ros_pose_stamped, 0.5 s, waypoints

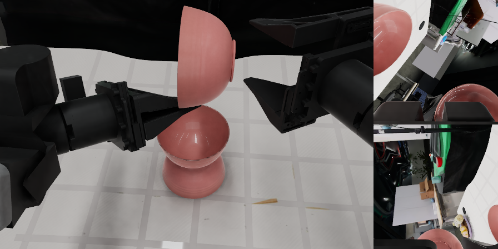R 374 -41 286, 91 39 -16, -17 0 -99, 74. L 343 37 239, 46 -87 -19, 54 10 84, 3. Camera 53 40 544, 65 1 -76, -2 -100 -3
right_pose: {position: {x: 0.3737, y: -0.0410, z: 0.2857}, orientation: {x: -0.619, y: 0.442, z: -0.338, w: 0.555}}
right_gripper: {position: 0.0738}
left_pose: {position: {x: 0.3429, y: 0.0372, z: 0.2394}, orientation: {x: 0.670, y: 0.383, z: -0.019, w: 0.636}}
left_gripper: {position: 0.0026}

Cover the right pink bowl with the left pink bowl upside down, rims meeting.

right_pose: {position: {x: 0.3598, y: -0.0165, z: 0.2885}, orientation: {x: -0.618, y: 0.437, z: -0.326, w: 0.567}}
right_gripper: {position: 0.0740}
left_pose: {position: {x: 0.3429, y: 0.0372, z: 0.2395}, orientation: {x: 0.670, y: 0.383, z: -0.020, w: 0.635}}
left_gripper: {position: 0.0000}
